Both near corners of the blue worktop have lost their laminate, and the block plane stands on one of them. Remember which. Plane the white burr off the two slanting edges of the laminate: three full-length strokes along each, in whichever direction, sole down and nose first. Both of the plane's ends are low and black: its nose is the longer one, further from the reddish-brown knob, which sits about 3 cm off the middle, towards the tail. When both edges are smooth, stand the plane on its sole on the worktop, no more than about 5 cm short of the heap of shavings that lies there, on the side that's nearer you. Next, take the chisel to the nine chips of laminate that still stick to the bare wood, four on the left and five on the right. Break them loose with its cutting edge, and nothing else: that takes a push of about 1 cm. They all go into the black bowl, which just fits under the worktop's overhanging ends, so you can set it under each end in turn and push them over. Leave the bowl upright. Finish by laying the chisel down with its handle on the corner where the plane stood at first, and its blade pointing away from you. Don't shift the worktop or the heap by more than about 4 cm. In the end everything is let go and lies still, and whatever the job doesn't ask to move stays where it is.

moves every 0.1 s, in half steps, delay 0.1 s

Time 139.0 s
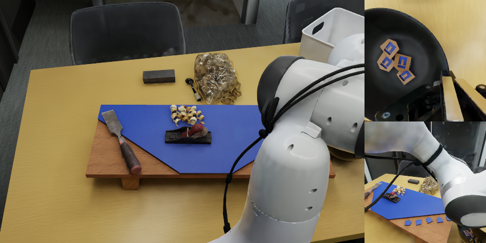C545 R631715429497599516500516401004e554593352

R490524507502502493497e503500497
R482514504504502493497e502494484
R475508499504504493497
R465506492500504494497
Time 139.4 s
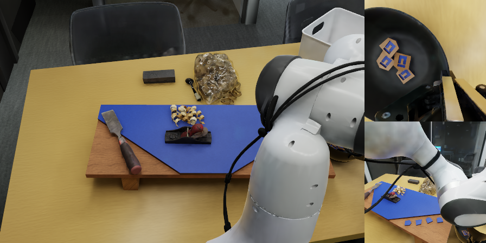C545 R629718431498599516501516401004e554593354

R458504490500504494497
R455504490500504494497
R454504492500506494497
R461504491500506494497
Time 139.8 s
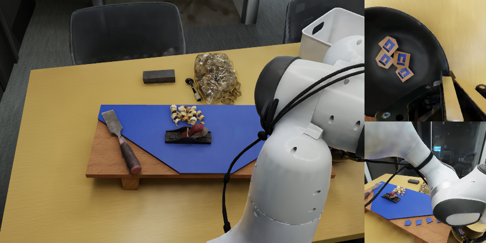C545 R624719432498599517501517401004e553592351

R469502491500504494497
R480502491500504494497
R492502491500504494497
R499502493500504494497
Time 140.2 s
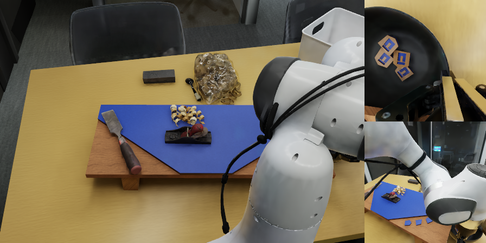C545 R619719431497599517501517401004e552591349

R500502494500504494497
R500502494500504494497
R500502494500504494497
R500500494500504494497
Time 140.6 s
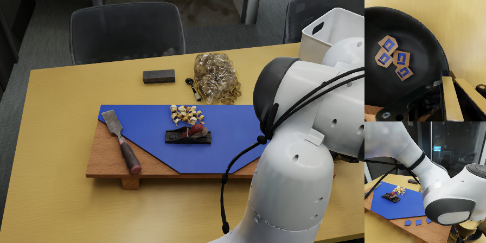C545 R619719431498599517501517401004e552591348

R502500496
R504502496
R504502496
R504502499
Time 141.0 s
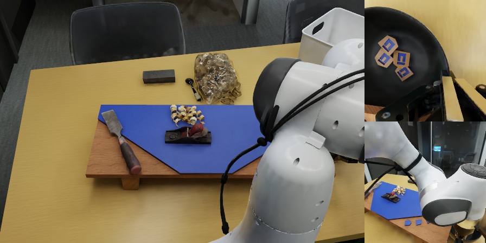C545 R618719431500598517500517402004e552590347

R504502499
R504502499
R504502499499500499532
R504500499499500499532
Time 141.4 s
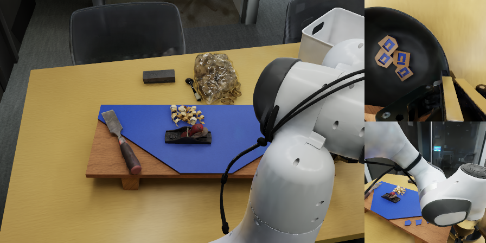C545 R619719431500598517500517402004e552590347

R504502499500500500531
R503500503500500500522
R503486503500500500512
R501472501
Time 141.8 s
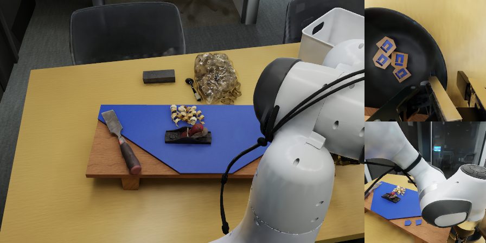C545 R619719430500599517500517401035e552590347

R490434498501502501500
R477398497501504504500
R435372493500510508500
R400358488500516511500
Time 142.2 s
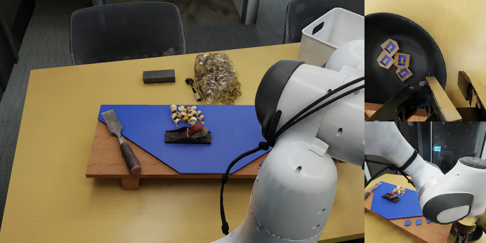C545 R619713430503599515499515401036e552589341

R359372482500522514500
R327394477501528516500
R307424468500532517500
R301444463498536518500
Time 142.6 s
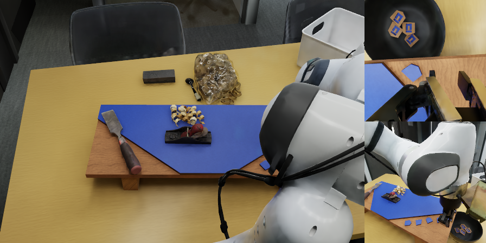C545 R601696430500599515486515402036e550586323

R304458460498540518500
R310466460498542518500
R313472460498544518532
R310476460498546521532
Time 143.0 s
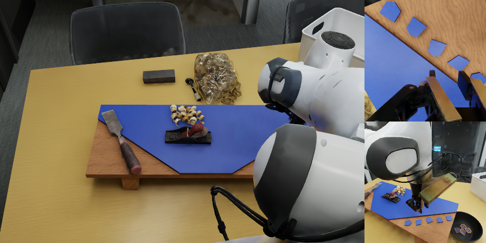C545 R569690427495599516464513408038e546587307

R307478463499548523530
R304480465499548523520
R306482467502548523511
R306484470504548521500e492518442
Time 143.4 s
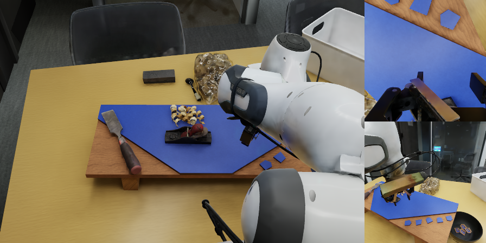C545 R544688424490598518444509418067e543588299

R308488473507546521500e496516452
R310492477508546520500
R311494478508544520500
R312498480507542519500
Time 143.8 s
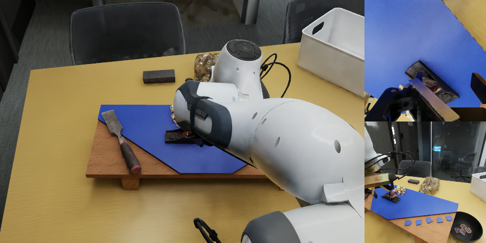C545 R515687421486596523426506433068e541590293

R312502483507538516500
R312506485505536514500
R318516491504530513500
R322526498501524513500
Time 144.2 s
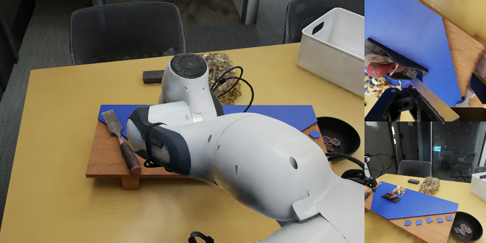C545 R488686418486594532414504449068e537590292

R353528508498516510500
R385530516496512510500
R432522521494508506500
R463514522494504503500
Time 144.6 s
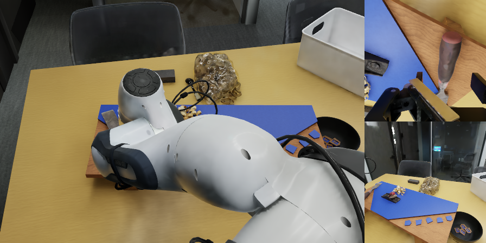C545 R466690416484592535410501456068e532589298

R480506519
R486502514
R487500512
R487500510
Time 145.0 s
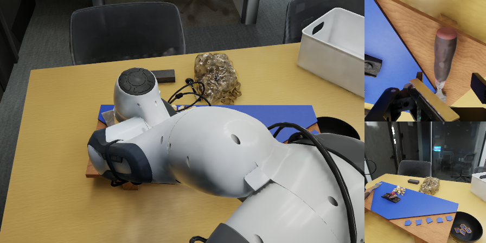C545 R465691417484593534410500457068e530588301

R490502507
R494502506
R497502503
hold
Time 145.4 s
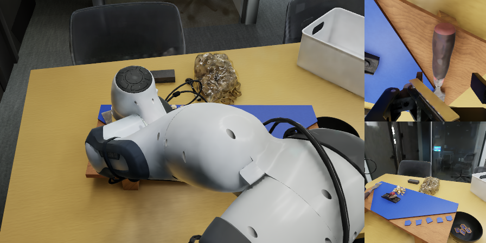C545 R464691419484593534410500457068e529588303

hold
R502500496
R503500494
R503500494
R504500496
R503498497
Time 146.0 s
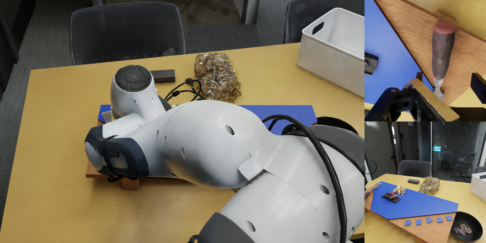C545 R463691419484593534410500457068e529587304

R503498497
R503498497
R501496499
R501506501
R500516506
R494542514
R491566522
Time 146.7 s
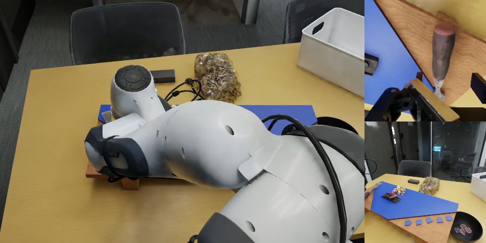C545 R464692419485593533410501457068e529587305

R487582529
R484588532
R482572528500500506500
R482556522501500507500
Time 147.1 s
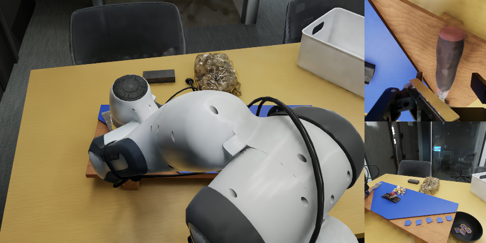C545 R463701422487593533410503457068e526587312

R484532515501498507500
R484516510501498507500
R486506508503498506500
R487504507
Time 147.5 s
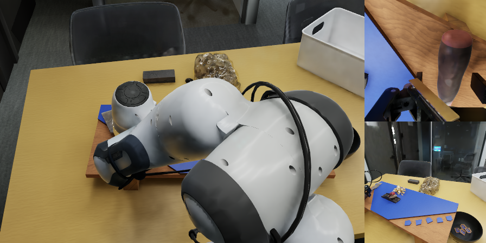C545 R463706423486594533409501458068e525586319

R487504507
R490504507
R491506505
R496506504
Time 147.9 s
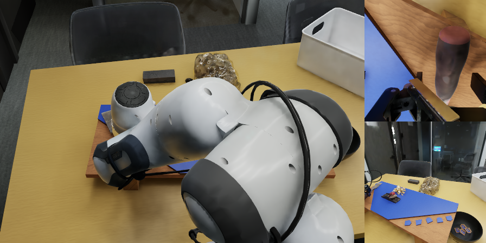C545 R462705423485593534410501457068e525586319

R499506501
hold
hold
hold
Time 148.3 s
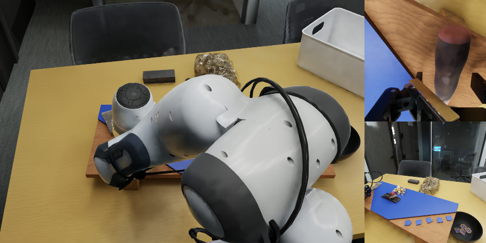C545 R461706424484593534410500457068e525586321

hold
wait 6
R503498500500502500460
R503496500500502500460
R503498500500502500460
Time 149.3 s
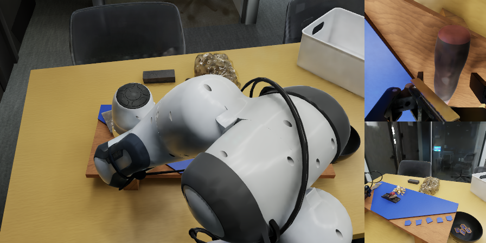C545 R461706424484593534410500457061e525586321

R503498500500500500460
R503498500500500500460
R503498500500500500464
R503486500503500500466
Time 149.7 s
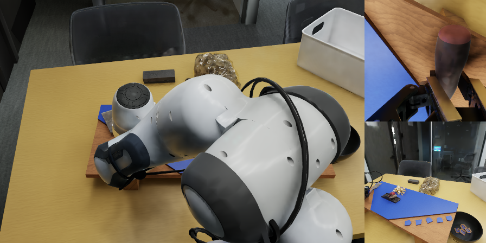C545 R461706424484593534410500457034e525586321

R503476500503500500466
R518436499503508500466
R531400498500514500490
R567366492492528497490
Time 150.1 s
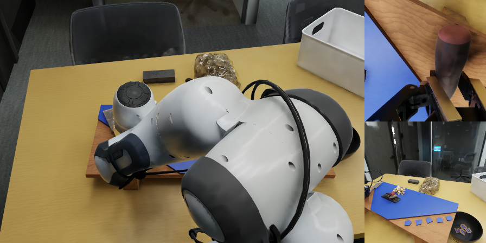C545 R463704424485593534409500459034e525586318

R595342487485538495490
R629348482476554495490
R650362478468566498490
R666388477460576502490
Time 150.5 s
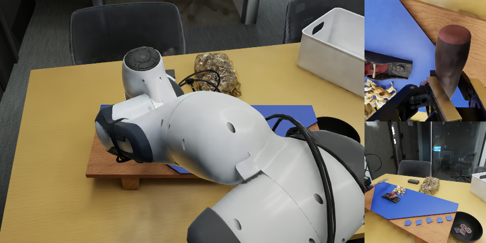C545 R479686424496596529402502480034e527588302

R673408482456582506490
R674422486454586513490
R673432490453588517490
R674438494454586522490
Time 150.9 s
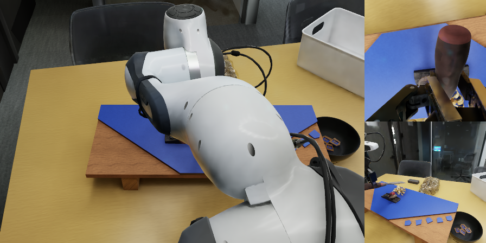C545 R508673420503600509403501523034e526590297

R674444497457584524490
R675452501461578529490
R677460503464574532490
R667484507470560529490
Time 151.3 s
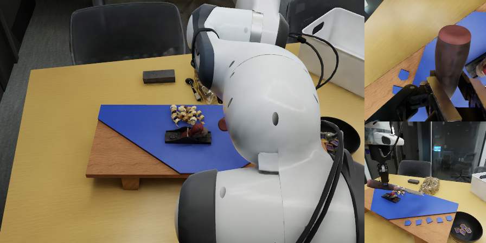C545 R537665417493599491422500563034e526588304

R655504509475550526490
R611530513483532519490
R575548515486518514490
R532542514490506510490
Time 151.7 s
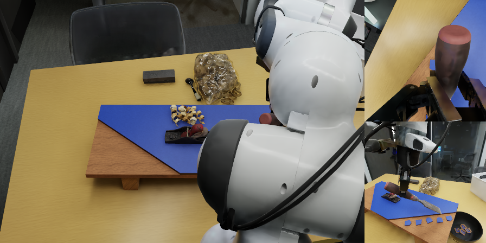C545 R561667415479597486441499581034e532586314

R511532517494500506490
R504516518
R501504516
R500500514
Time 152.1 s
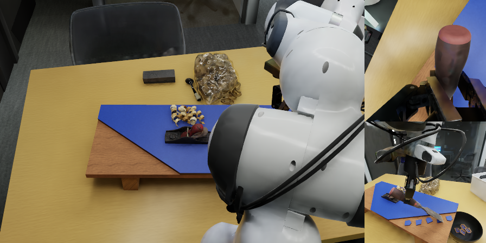C545 R564673415476595483444501583034e534585319

R500498514
R500498514
R500498514
R500498514
R500498511
R500500508
R500500506
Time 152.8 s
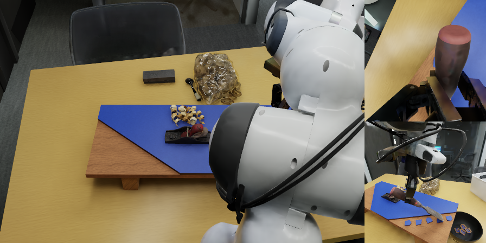C545 R564672417476596483443500582034e535585320

hold
hold
hold
R500498497
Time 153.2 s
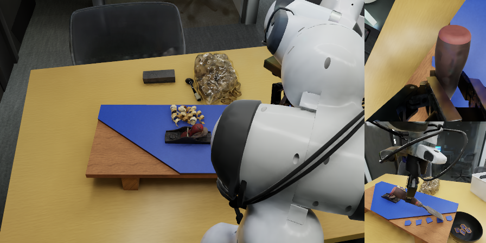C545 R564673418476595483443500582034e535585321

R500498497
R499498496
R499498496
R499498496
R499498496
R499510499
R497522500501500499490
R499532501
R500540503
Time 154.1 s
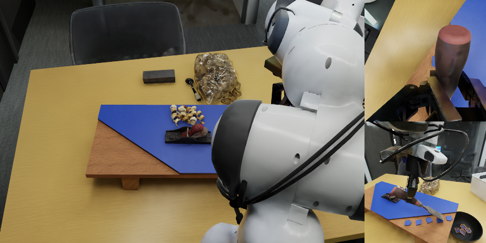C545 R564673418475595483443500582034e536585321

R511538509
R521532516
R533524523
R542518529
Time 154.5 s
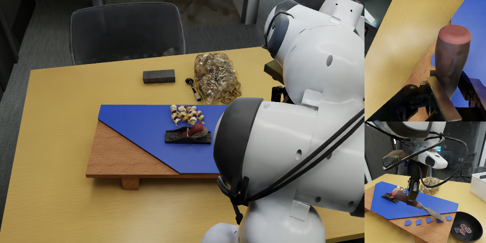C545 R565676418475595483442500582034e537585323

R564516544
R581514559
R574486554
R560456545
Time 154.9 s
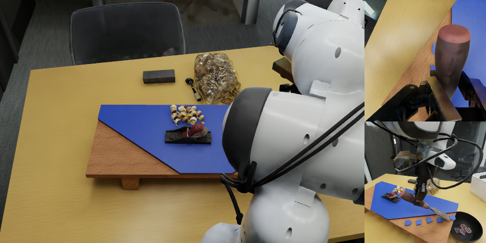C545 R572677423476596484443499582034e539585327

R494446494
R436446445494500503490
R388466408
R357486390
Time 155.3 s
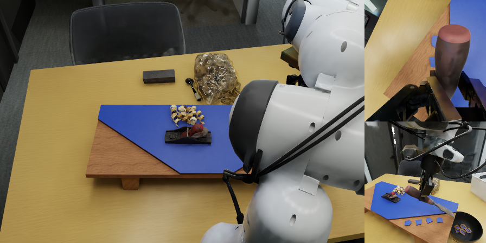C545 R573671424475595483441500581034e541586328

R372508403
R402526420501506499490
R443538446501508499490
R472546474503510500490
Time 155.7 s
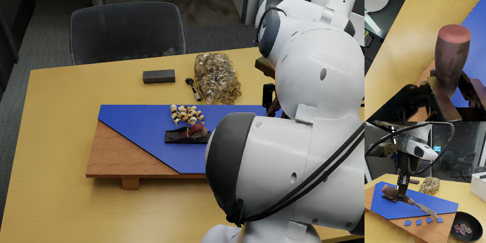C545 R557670412476595480439501579034e533585316

R487548493503510500490
R494548503503510500490
R503538511503510500490
R511528517503508500490
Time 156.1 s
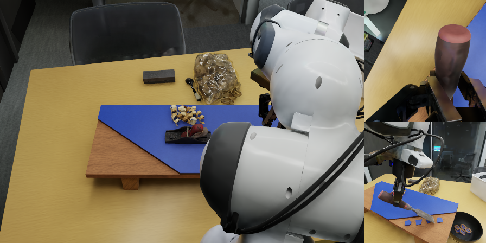C545 R556675409476595480440501580034e532586313

R522520526503508500490
R533516532501508501490
R553514544501506501490
R568512554
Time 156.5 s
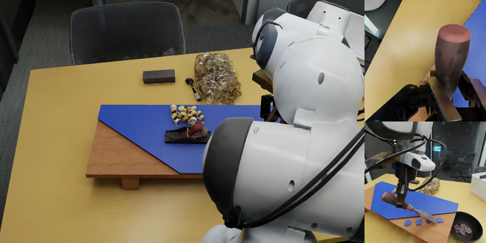C545 R558677412475595481441501581034e533585315

R581512561
R586512564
R586512564
R586510564
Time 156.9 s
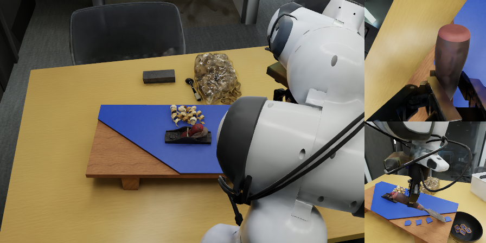C545 R567678418474595483442499582034e538585323

R568480551
R550452538
R485442495497500503490
R425442456496500504490
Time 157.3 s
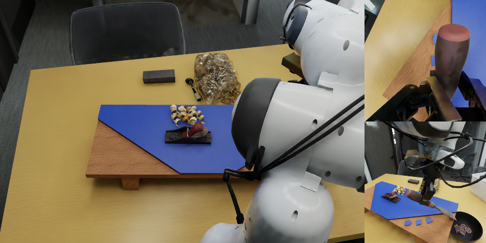C545 R576675425474595483443499582034e542586330

R382462422496500504490
R351476402
R340494387
R339508377501508499490
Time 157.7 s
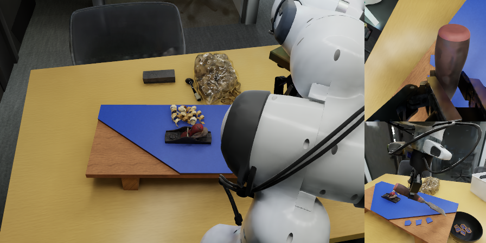C545 R563669418473594480440500580034e538585323

R374522396501510499490
R409532419501510499490
R452542449501510499490
R478548477503510500490
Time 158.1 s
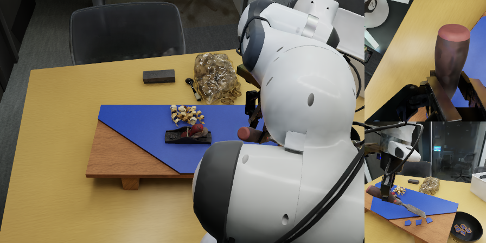C545 R545670405473594479439501579034e530587307

R490550496503510500490
R494548503503510500490
R503538511503510500490
R509530519503508500490
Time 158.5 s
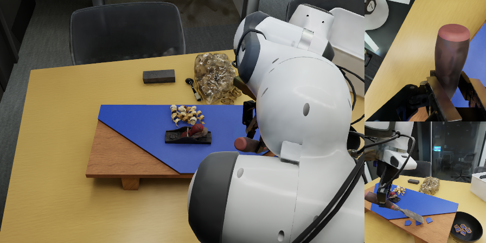C545 R544675403474594479440501580034e529587305

R523522527503508500490
R533518532501508501490
R553514544501506501490
R568510554
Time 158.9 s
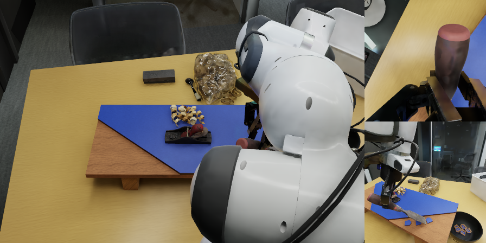C545 R546677405473594481441500581034e530587307

R583510561
R589512564
R588512566
R585510566
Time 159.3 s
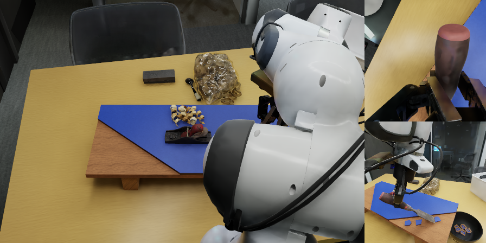C545 R556677412472594482442499582034e534586315

R585510566
R585510566
R586508564
R585508563
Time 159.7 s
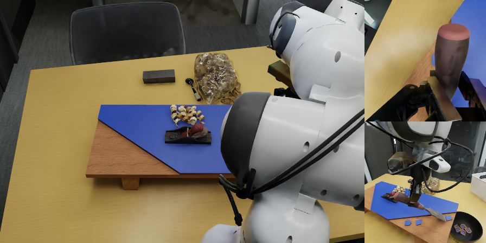C545 R567678420472594482443499582034e539585325

R568478548
R550448535
R488438487494500503490
R431440445493500504490
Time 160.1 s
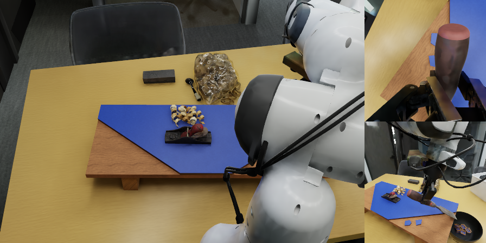C545 R576674427472594482443499582034e543586331

R386460412493500504490
R355478395
R339492383
R336500377501508499490
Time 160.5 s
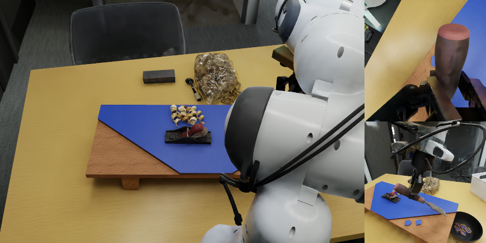C545 R563669418471593478440500580034e539585324

R339508372501508499490
R343514373501510499490
R379526397503510497490
R414536422503510497490
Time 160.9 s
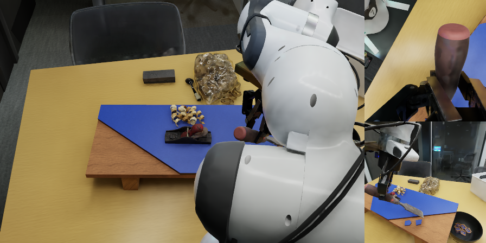C545 R541668403471593477439501579034e530587306

R453532451503510500490e479524432
R477526475503512500490
R489520494503512500490
R491514503503512500490
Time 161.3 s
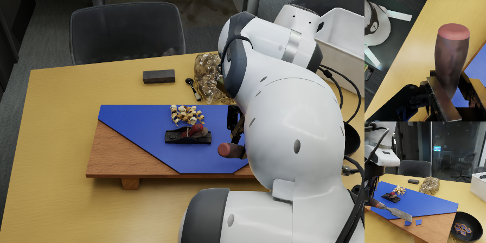C545 R534671394472593477439501579034e526590295

R491512505503510500490
R490510504503510500490
R491510503501508501490
R494506500
